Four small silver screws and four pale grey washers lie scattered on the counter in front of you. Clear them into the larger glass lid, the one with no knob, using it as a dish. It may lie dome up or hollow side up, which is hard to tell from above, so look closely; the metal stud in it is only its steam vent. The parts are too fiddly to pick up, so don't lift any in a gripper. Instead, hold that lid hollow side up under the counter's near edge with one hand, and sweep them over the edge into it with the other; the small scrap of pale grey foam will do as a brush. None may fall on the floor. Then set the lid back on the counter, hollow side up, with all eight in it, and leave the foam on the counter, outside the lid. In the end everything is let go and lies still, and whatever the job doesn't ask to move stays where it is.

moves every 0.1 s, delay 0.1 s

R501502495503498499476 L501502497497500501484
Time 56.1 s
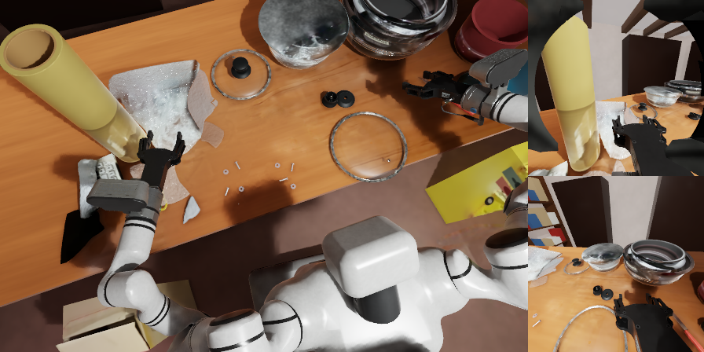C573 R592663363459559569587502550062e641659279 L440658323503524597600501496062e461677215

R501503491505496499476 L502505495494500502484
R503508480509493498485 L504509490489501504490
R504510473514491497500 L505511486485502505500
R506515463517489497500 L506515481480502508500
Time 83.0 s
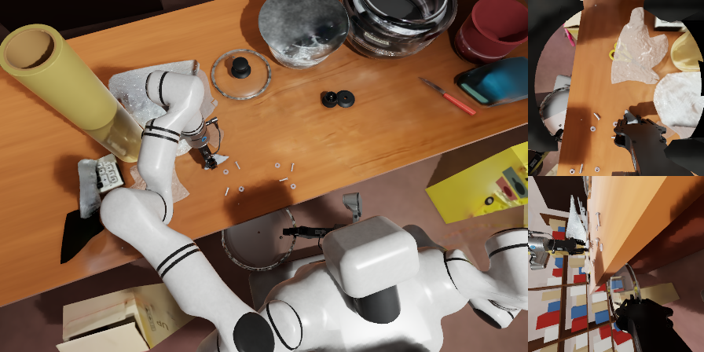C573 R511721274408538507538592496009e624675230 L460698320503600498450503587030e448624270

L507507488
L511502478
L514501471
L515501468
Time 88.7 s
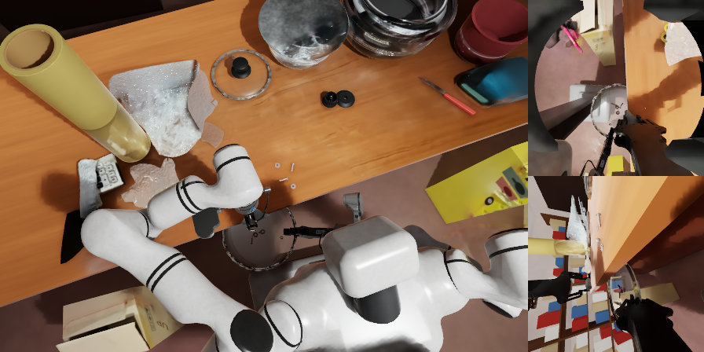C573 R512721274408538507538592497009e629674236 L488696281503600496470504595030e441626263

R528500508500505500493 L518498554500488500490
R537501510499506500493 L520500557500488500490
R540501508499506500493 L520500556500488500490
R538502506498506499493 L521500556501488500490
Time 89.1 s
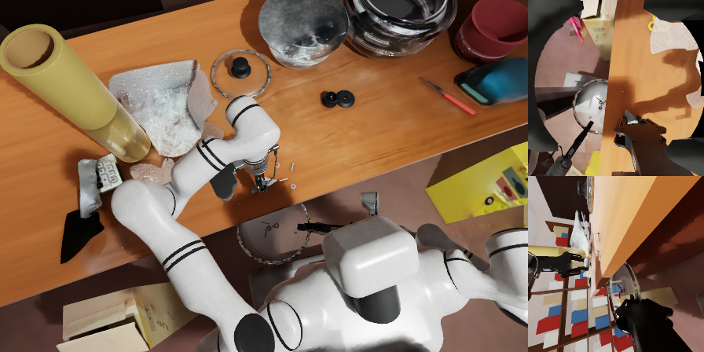C573 R524721278408537514537593496009e634669231 L494694305503600498453503588030e454623275

R534503504498505499493 L521500555500488500490
R524501502499503500493 L517500543500491499490
R516501501499502500493 L514500531500493500490
R507500499 L507500515500496500490
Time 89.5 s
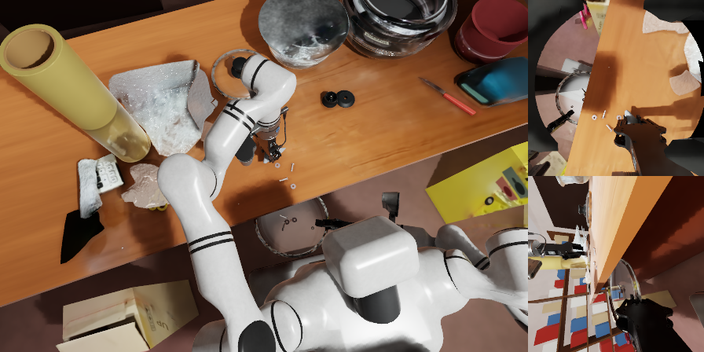C573 R536721281410538520537593493009e637664225 L500694325504600498440503580030e469620282

R503501498 L504500504
R500501497
R500500498
hold
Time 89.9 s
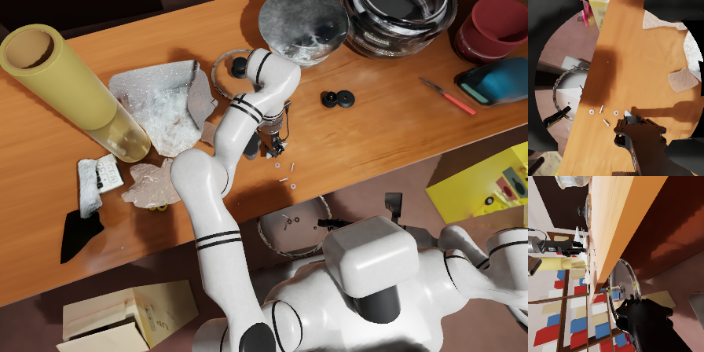C573 R537721281410538520537592492009e637663225 L502694327503600498439503579030e474619284

hold
L501505500
L501510501
L500515500
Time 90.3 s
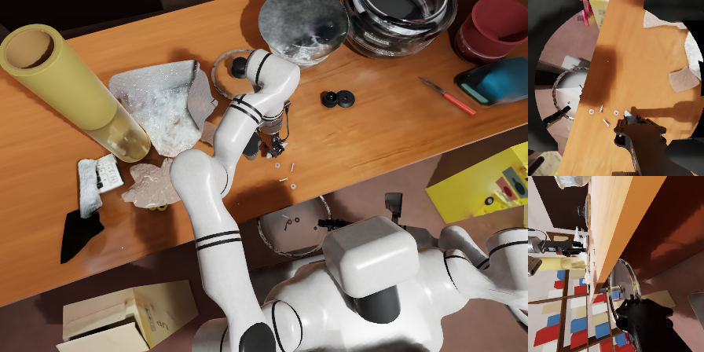C573 R537721281410538520537592492009e638663225 L502695327504600499438503579030e473619283

L500518499
L504513494500505500490
L508506489500510500490
L514502480500517500490
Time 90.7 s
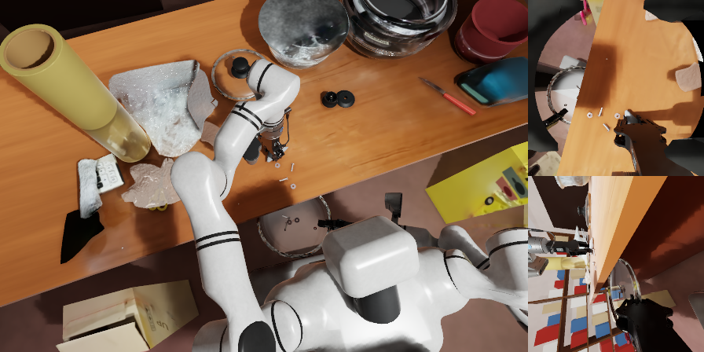C573 R537721281410538520537592492009e638663225 L503700326504600499442503581030e472623283

L516501473500521501490
L516501469499520501490
L514501468499518500490
L511501466500515500490
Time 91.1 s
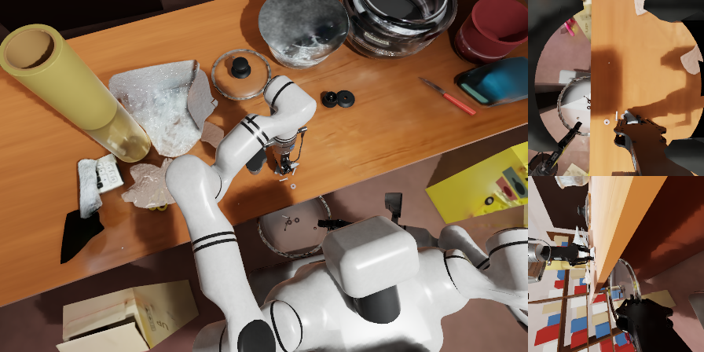C573 R537721281410538520537592492009e638663225 L509700317503600498463503593030e470624282

L509501464500513500490
L508501464499512500490
L507502463498512500490e497513497
L505502463498510501490e498514498
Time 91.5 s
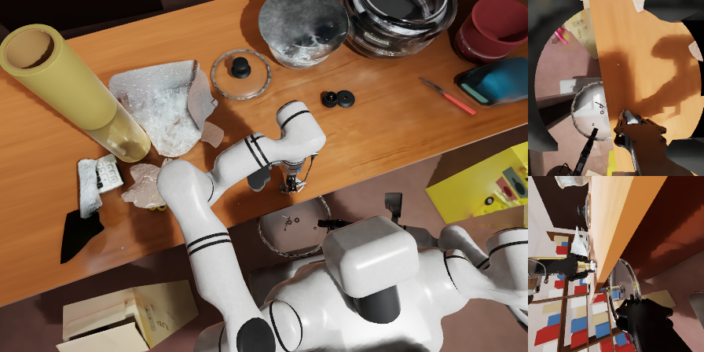C573 R537721281410538520537592492009e638663225 L513700305503600499480501598030e467626281

L504502468499509501490
L503502469498506500490
L503501469498503500490
L501492479
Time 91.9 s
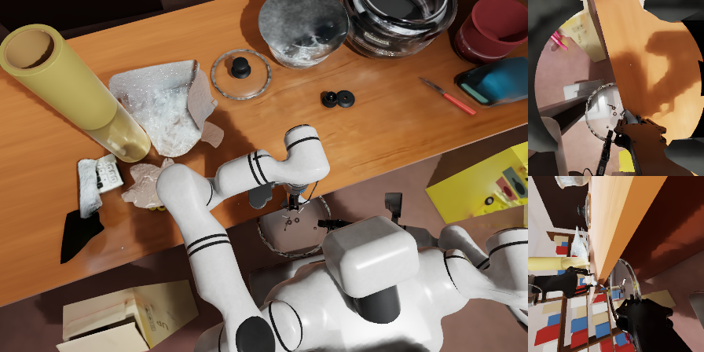C573 R537721281410538520537592492009e638663225 L515700292502600498491502600030e466630280

L500483494
L499481518498495500490
L498484534495490500490
L498489547493485500490
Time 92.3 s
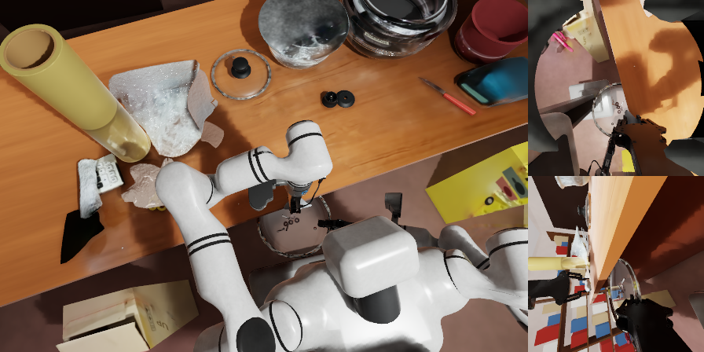C573 R537721281410538520537592492009e638663225 L516695292503600494489506599030e467627281

L499493552492483500490
L500497542493485500490
L501498529495489500490
L501499514497495500490
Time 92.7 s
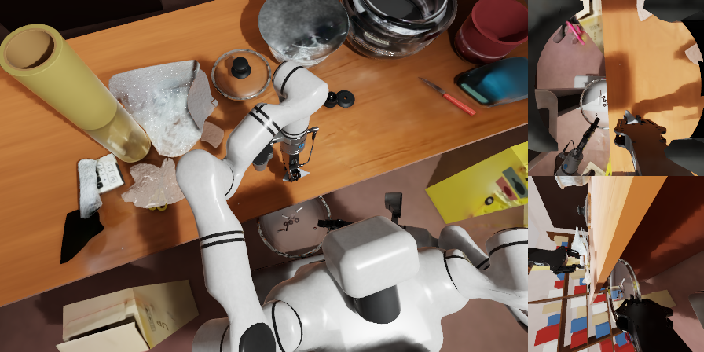C573 R537721281410538520537592492009e638663225 L515692310506599485470516594030e476621284

L501500505
hold
hold
hold
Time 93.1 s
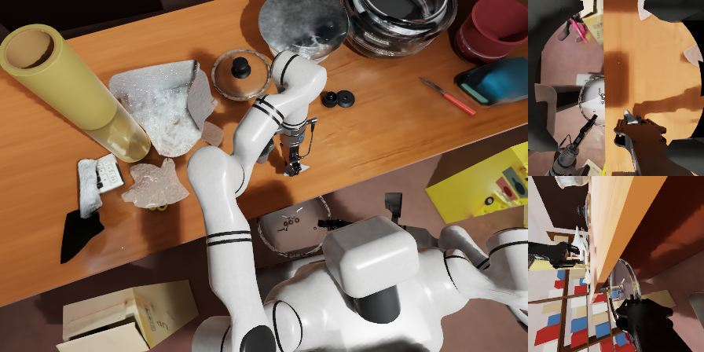C573 R537721281410538520537592492009e638663225 L515692313506598483467518593030e480620285

R507500502 L500505500
R514501504500501500493 L500511500
R530503509500502499493 L500517499
R541503511499503500493 L500521499
R550503514499503499493 L500516499500500500517
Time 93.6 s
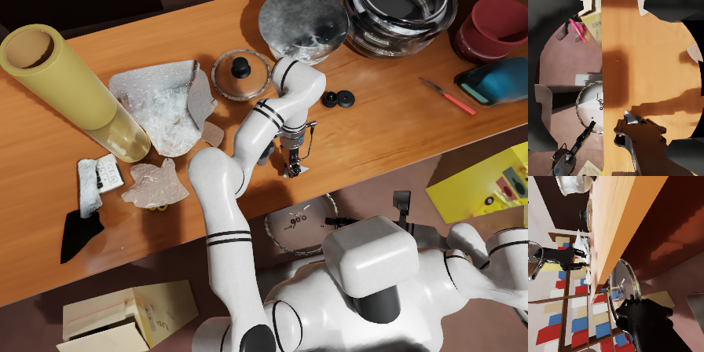C573 R542721282410537520537593493009e639661224 L515695313506598484467517593030e480621285

R553503514499503499493 L500509499500500500517
R556503515 L500504499500500500513
R556503515499503500493 L499502500
R553501508499504500493e506495504 L499498500
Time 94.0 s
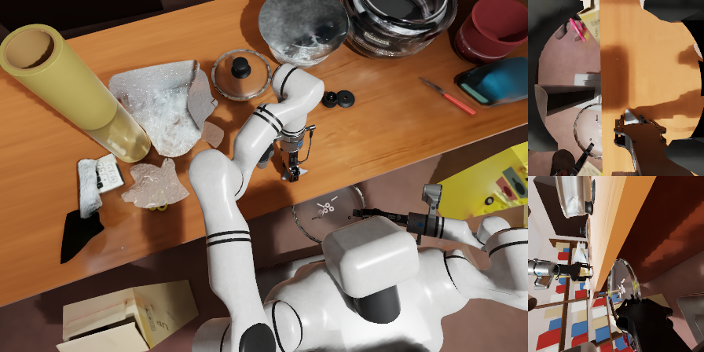C573 R566721290411538524537593491009e644657226 L515700312506599484467517593045e480624285

R552501501499505500493 L499495501
R549501486499506500493 L499483503
R549502477499507500493 L499474505
R547501468499508500493 L498467507
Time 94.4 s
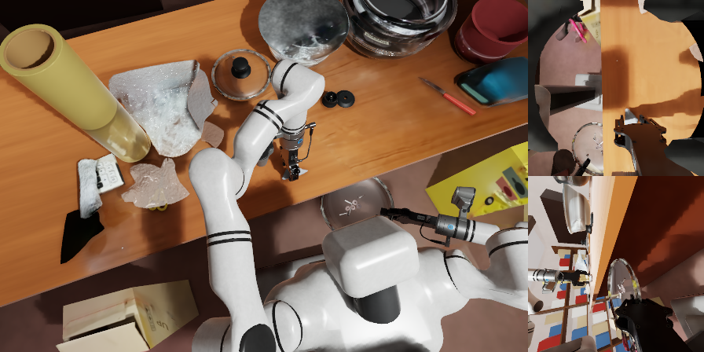C573 R586722288412538530536593488009e645654225 L515696313506598483467518593046e481621285

R546500467499509500493 L497465507
R539491470499508500493 L498472505
R532482476499507500493 L499480504
R522465486500504500493 L500490502
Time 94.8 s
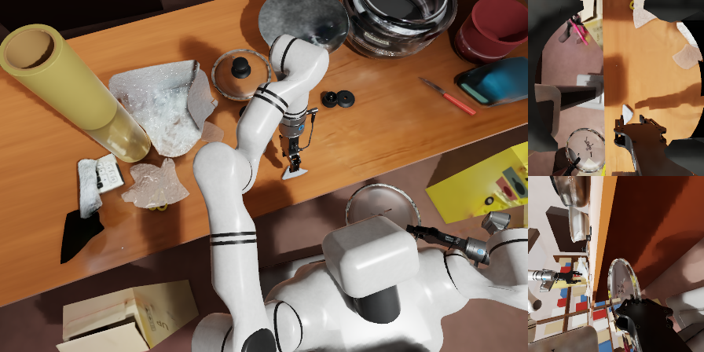C573 R602719277416538539534593484009e645649219 L514684315506598484467517593046e484614285

R515455491 L501496501
R506451500
R501457505499501499493e497472484
R493470520e496485489
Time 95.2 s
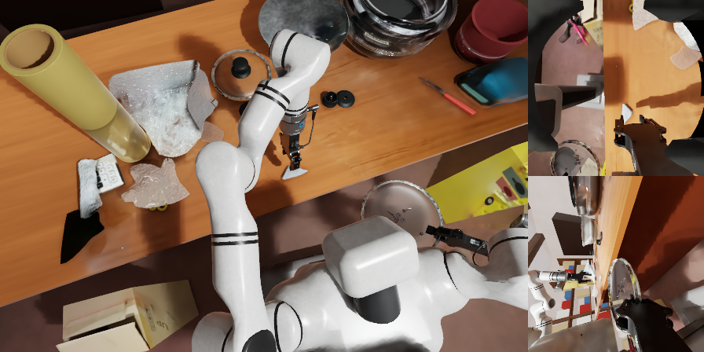C573 R606702275417537541533593483009e646638213 L514683315506599484467517593046e485612285

R486482530500502499493
R480493541501503499493
R477498547501503499493
R475500550501503499493 Le497495499
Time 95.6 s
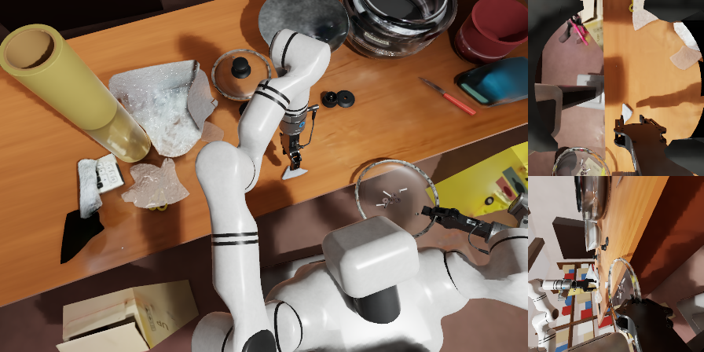C573 R600695289419538544533592481009e646636212 L514683315506599484467517593046e485612285

R474500550 Le497494499
R475499551502502499493 L499499502
R475499551502502499493
R476500548502502500493
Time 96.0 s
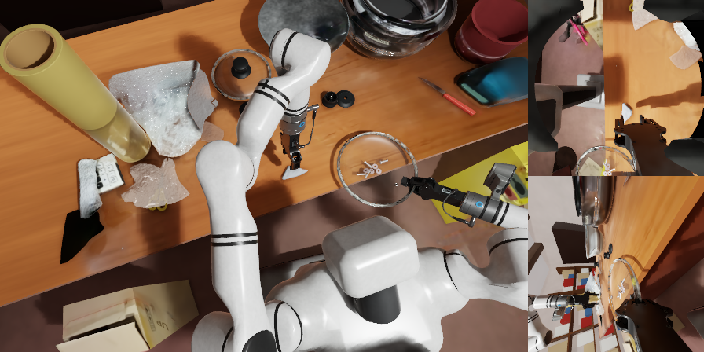C573 R589695309420538547532592479009e650642221 L514683315506599484467517593046e485611285

R477501545502502500493e504523531
R482502535503502502493e498524523
R484501527505501503493
R492503516503502503493
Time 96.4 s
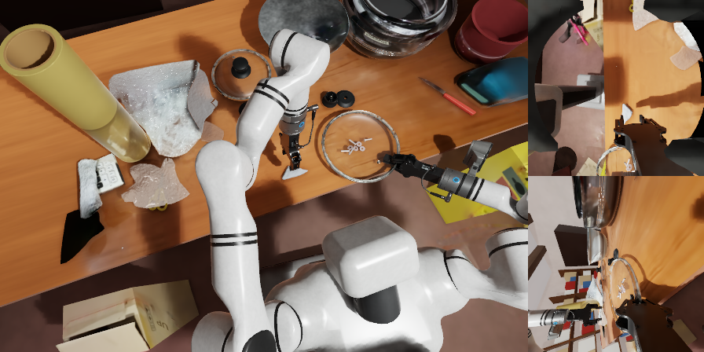C573 R580696323421536549530593481009e651649231 L514683315506598484467517593046e484611285

R497502510503501503493
R500503504
R501501503
R503502503
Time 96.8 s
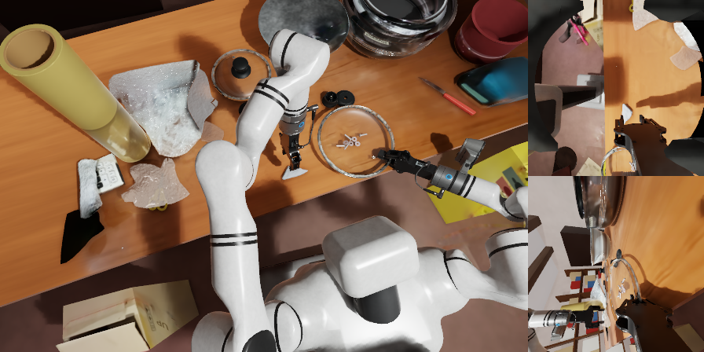C573 R577696326419531550526595484009e649654233 L514683315506598484467517593046e484611285

R504503503
R504503503
R504503502
R503503502
R503503502
R503502502
R503502501
R502502501
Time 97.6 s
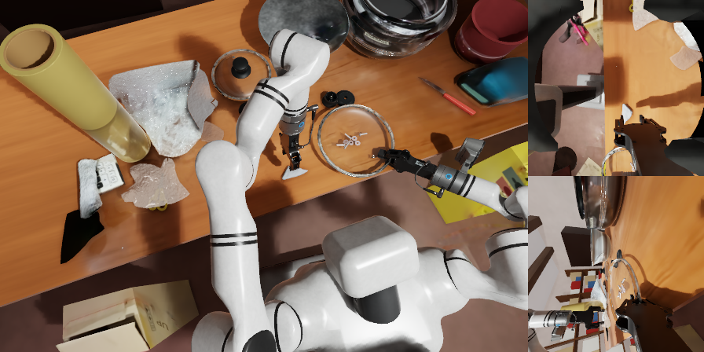C573 R577696327419530550526595484009e649654234 L514683315506598484467517593046e484611284

R502502500
R502502500
R502502500
R501502500
R501502500
R501502500
R501502500
R501502500
R501502500
R501502500499501499520
R501502500499501499520
R500502498500500499516
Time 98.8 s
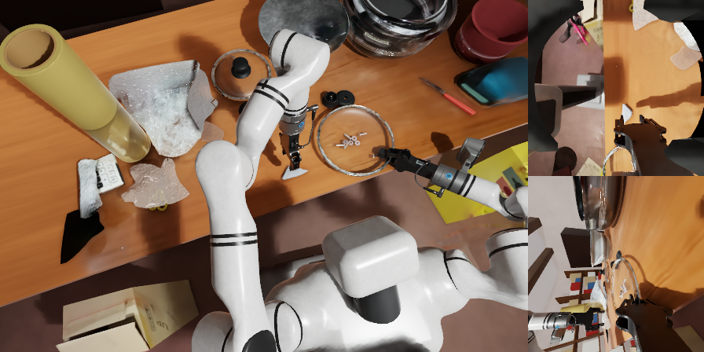C573 R578696327420531552526595483018e649654233 L514683315506598484467517593046e484611284

R500502497
R500503497
R500503497
R500503497
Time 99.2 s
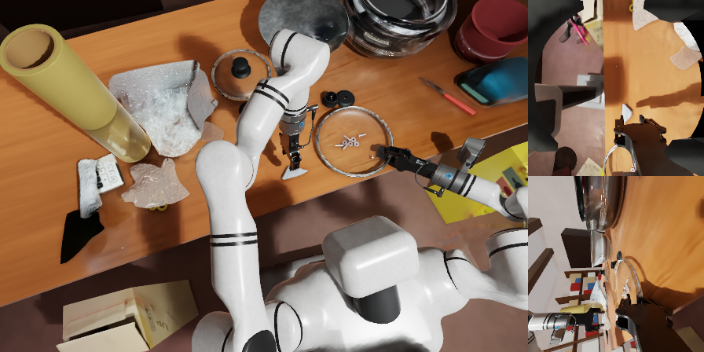C573 R578696328420531552526595484025e649654233 L514683315506598484467517593046e484611284

R503502495
R506502493
R513501488
R519500485
R523498482
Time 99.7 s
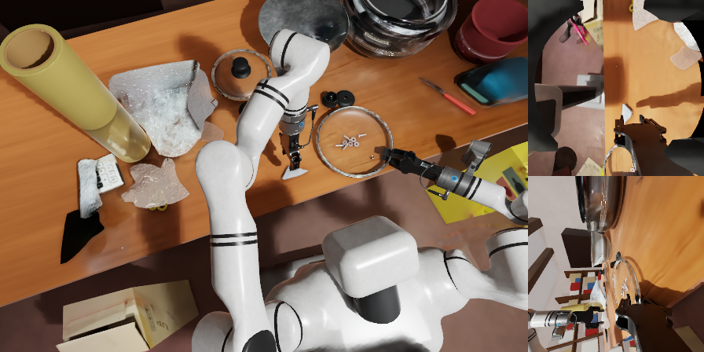C573 R582696325420531552526595484026e649652231 L514683315506598484467517593046e484611284

R523496481
R523491481
R523486481
R518487484500499501518
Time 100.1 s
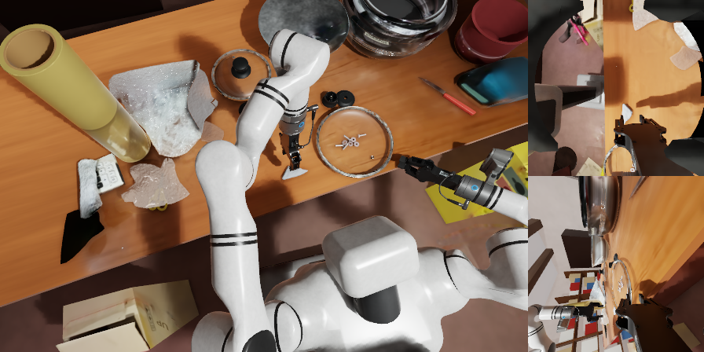C573 R592694319421532552527595483027e649648226 L514683315506598484467517593046e484611284

R513489487499499501518
R505493493500499501512
R500496497
R496497497
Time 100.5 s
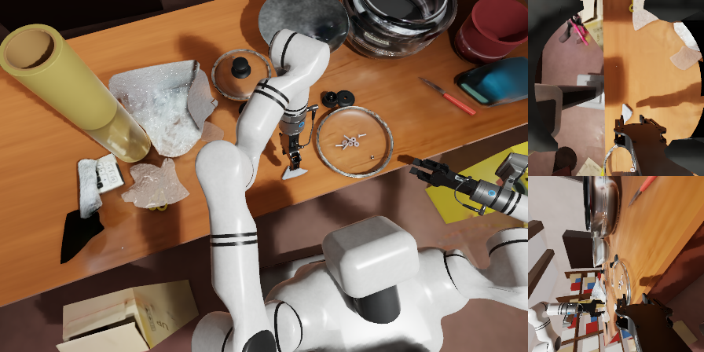C573 R598691315421532552527595483045e650645224 L514683315506598484467517593046e484611284

R496497497
R496497498
R496497498
R497497499
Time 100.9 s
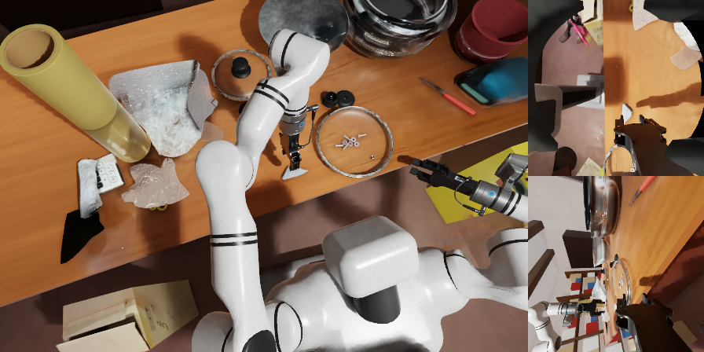C573 R598691315421532552527595483045e650645224 L514683315506598484467517593046e484611284

R498498499
hold
hold
hold
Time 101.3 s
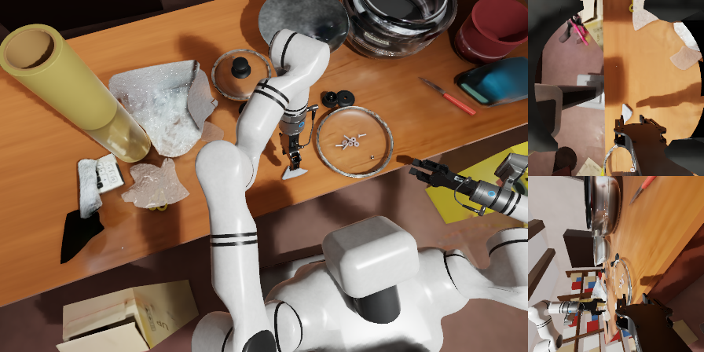C573 R597690315420531551526595483045e650645224 L514683315506598484467517593046e484611284

hold
hold
hold
hold
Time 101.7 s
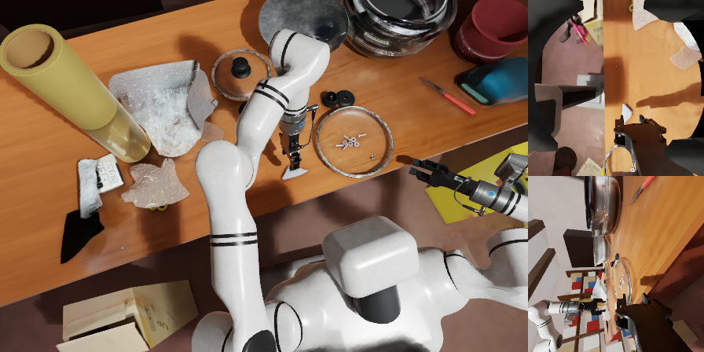C573 R597690315420531551526595483045e650645224 L514683315506598484467517593046e484611284

hold
hold
hold
hold
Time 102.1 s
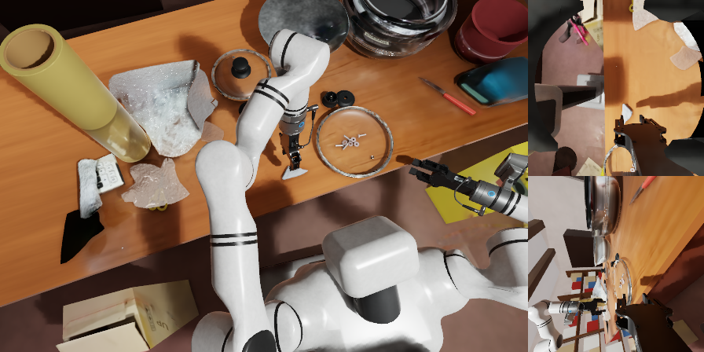C573 R597690315420531551526595483045e650645224 L514683315506598484467517593046e484611284

hold
hold
hold
hold
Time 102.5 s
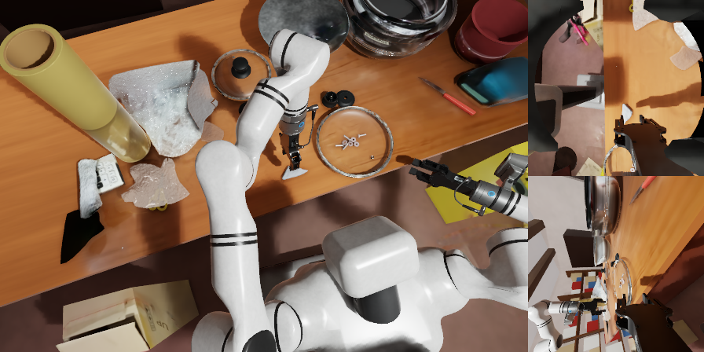C573 R597690315420531551526595483045e650645224 L514683315506598484467517593046e484611284

done
